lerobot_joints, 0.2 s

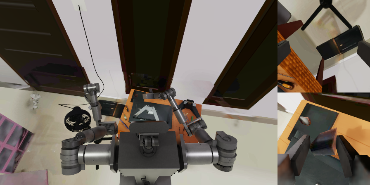R joints 140 -94 -117 -73 23 80 23, 589 -27 105, 51 36 -78, 23 -93 -28, 32. L joints -121 -107 87 -104 21 134 -128, 458 411 117, -1 -1 -100, 68 73 -2, 80. Camera -198 27 1380, 54 2 -84, 0 -100 -2
{"right_j1.pos": 139.7, "right_j2.pos": -93.7, "right_j3.pos": -117.4, "right_j4.pos": -73.0, "right_j5.pos": 23.2, "right_j6.pos": 80.1, "right_j7.pos": 23.1, "right_grip.pos": 39, "left_j1.pos": -121.0, "left_j2.pos": -107.3, "left_j3.pos": 86.9, "left_j4.pos": -103.9, "left_j5.pos": 21.5, "left_j6.pos": 133.5, "left_j7.pos": -128.1, "left_grip.pos": 100}

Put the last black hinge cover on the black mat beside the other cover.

{"right_j1.pos": 146.1, "right_j2.pos": -94.5, "right_j3.pos": -124.3, "right_j4.pos": -62.6, "right_j5.pos": 29.5, "right_j6.pos": 75.0, "right_j7.pos": 21.7, "right_grip.pos": 36, "left_j1.pos": -121.0, "left_j2.pos": -107.3, "left_j3.pos": 86.9, "left_j4.pos": -103.9, "left_j5.pos": 21.5, "left_j6.pos": 133.5, "left_j7.pos": -128.1, "left_grip.pos": 100}
